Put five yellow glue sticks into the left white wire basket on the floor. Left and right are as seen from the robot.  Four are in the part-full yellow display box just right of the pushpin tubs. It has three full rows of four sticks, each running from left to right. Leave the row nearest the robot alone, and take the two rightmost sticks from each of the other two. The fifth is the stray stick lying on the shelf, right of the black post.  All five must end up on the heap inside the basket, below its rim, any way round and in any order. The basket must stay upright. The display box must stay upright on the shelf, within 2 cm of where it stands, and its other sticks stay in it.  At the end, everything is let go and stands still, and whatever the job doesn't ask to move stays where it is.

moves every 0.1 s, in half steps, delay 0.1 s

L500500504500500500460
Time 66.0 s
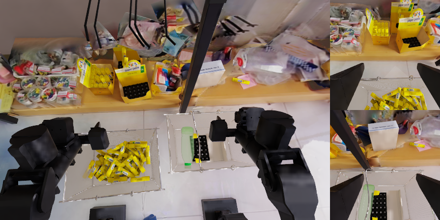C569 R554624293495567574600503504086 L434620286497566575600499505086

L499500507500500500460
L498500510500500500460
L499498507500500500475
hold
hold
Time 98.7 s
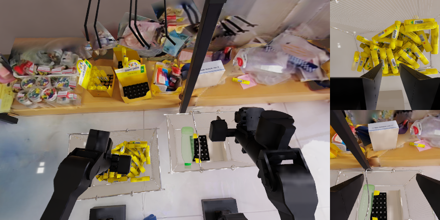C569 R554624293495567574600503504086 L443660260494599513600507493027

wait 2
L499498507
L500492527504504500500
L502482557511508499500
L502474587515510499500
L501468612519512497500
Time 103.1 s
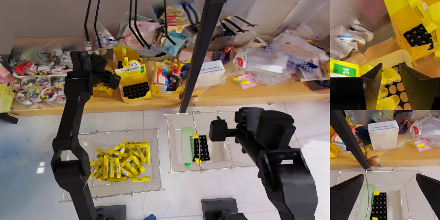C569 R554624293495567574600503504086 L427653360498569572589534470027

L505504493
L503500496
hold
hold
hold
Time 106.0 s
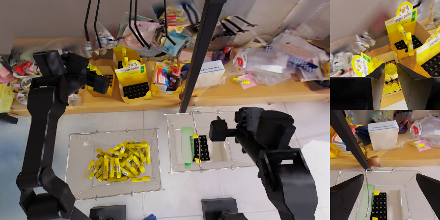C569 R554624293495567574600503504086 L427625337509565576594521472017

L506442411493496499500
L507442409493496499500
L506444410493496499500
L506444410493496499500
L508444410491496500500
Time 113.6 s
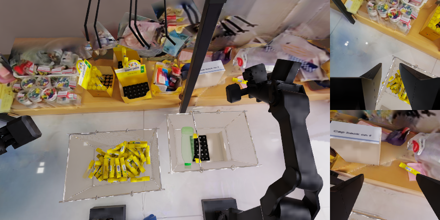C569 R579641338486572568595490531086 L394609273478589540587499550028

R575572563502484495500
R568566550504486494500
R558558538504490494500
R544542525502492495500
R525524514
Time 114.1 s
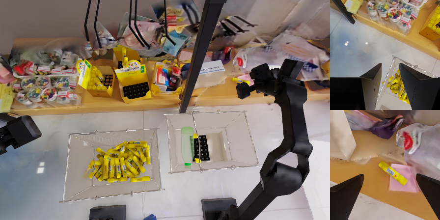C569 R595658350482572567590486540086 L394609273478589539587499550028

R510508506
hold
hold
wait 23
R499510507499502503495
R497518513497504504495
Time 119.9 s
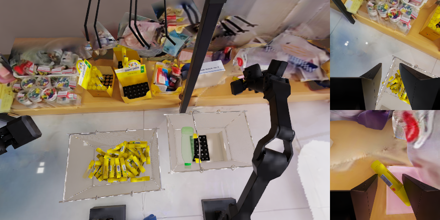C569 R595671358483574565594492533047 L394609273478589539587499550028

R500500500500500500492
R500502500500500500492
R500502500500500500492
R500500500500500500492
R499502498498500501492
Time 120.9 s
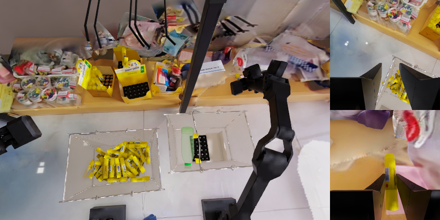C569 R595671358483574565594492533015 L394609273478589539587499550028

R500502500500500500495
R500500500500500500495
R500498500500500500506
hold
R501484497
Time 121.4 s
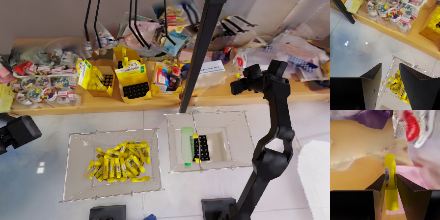C569 R595671358483574565594492534015 L394609273478589539587499550028

R502468495
R480448461502496499500
R459438429501490497500
R446436415500488496500
R440434418502488495500
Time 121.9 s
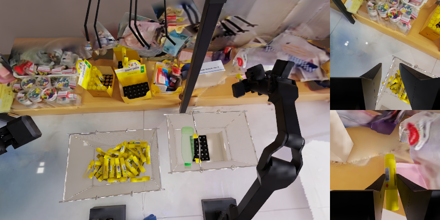C569 R589658347481574564592491538015 L394609273478589539587499550028

R437436420500488496500
R438436422500488496500
R436436423500488496500
R433438422500488496500
R434436424500488496500
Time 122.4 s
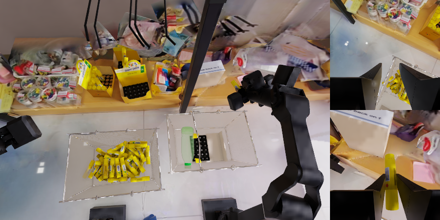C569 R573641328477574563587488547015 L394609273478589539587499550028

R434436424500488496500
R432436424503490496500
R431438425501488497500
R431436427500488496500
R431436427500488496500
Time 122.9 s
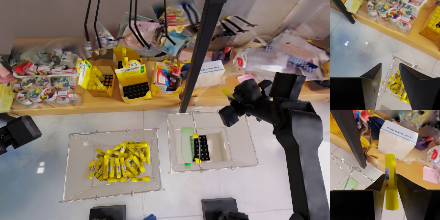C569 R555624310472575561581484556015 L394609273478589539587499550028

R430436428502490495500
R428436429500490496500
R425436433500488496500
R426436434500488496500
R421436437500490496500
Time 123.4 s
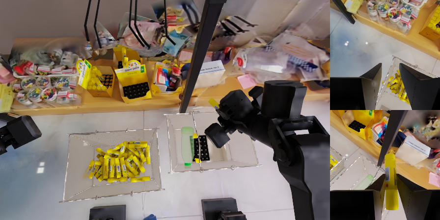C569 R537607293470575558574480564015 L394609273478589539587499550028

R418436441500490496500
R416436449501490497500
R414438454500490496500
R449464474501494497500
R485488492
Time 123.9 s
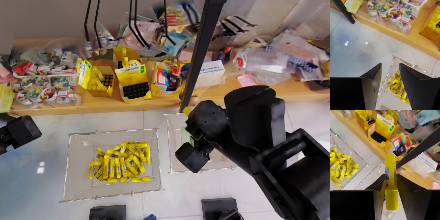C569 R517592280468576557568477570015 L394609273478589539587499550028

hold
hold
hold
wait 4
R484516508496498500500
R438560525485492497500
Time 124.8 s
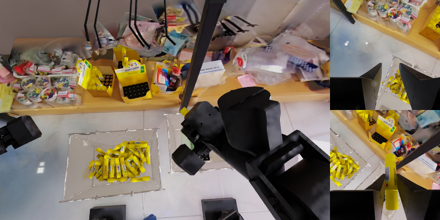C569 R517593281468576556568477570015 L394609273478589539587499550028

R380624538469486491500
R335688533457484486500
R311740500453482479500
R315768455455480474500
R393666458473488482500
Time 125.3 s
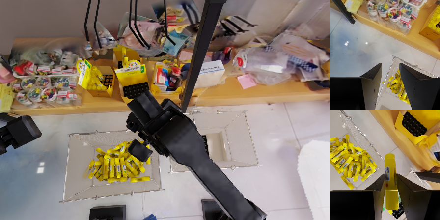C569 R478642282475594522554494584015 L394609273478589539587499550028

R420662440477490480500
R424686417477490476500
R430706394475488472500
R465628428484494481500
R489544474495498494500
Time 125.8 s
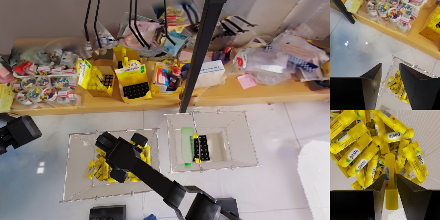C569 R463682263493600503547501588015 L394609273478589539587499550028

R498506496
hold
hold
hold
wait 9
R498500501500500500521
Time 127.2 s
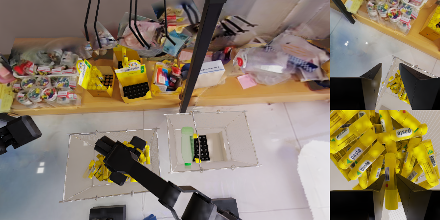C569 R463683262493600503547501588015 L394609273478589539587499550028

R500500500500500500521
R500500500500500500513
hold
hold
hold
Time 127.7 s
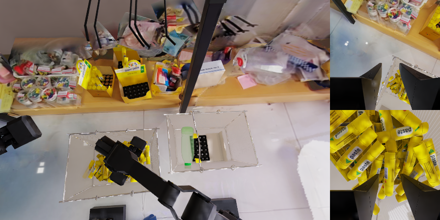C569 R463683262493600502547501588036 L394609273478589539587499550028

hold
R498452501507502510500
R498406501513502520500
R496380502515502526500
R498384501514500524500
R498384501514500522500
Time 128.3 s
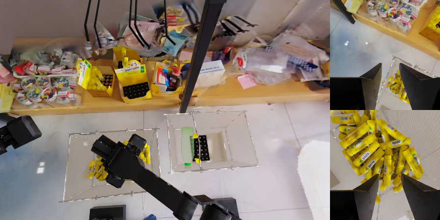C569 R462663263478597512548500588036 L394609273478589539587499550028

R498384501512502523500
R526400485513502525500
R552416469514502524500
R562426464514502524500
R562426464514502524500
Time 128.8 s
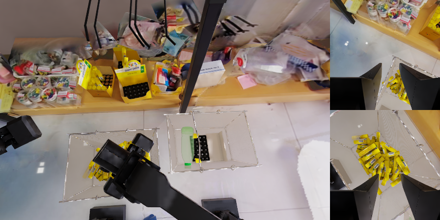C569 R469639259459588523549500587036 L394609273478589539587499550028

R537456476509500513500
R512488492
hold
hold
hold
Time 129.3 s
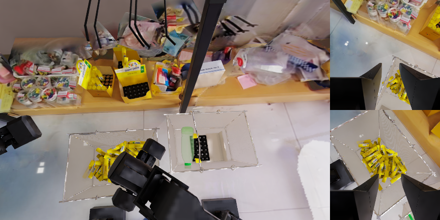C569 R473633256454584527549499587036 L394609273478589539587499550028

hold
hold
hold
hold
hold
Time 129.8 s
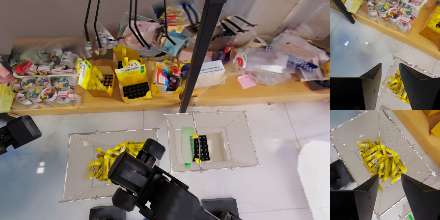C569 R473633256454584527549499587036 L394609273478589539587499550028

hold
hold
hold
hold
hold
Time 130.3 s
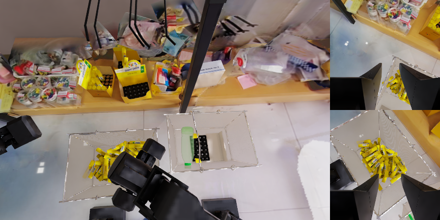C569 R473633256454585527549499587036 L394609273478589539587499550028

done
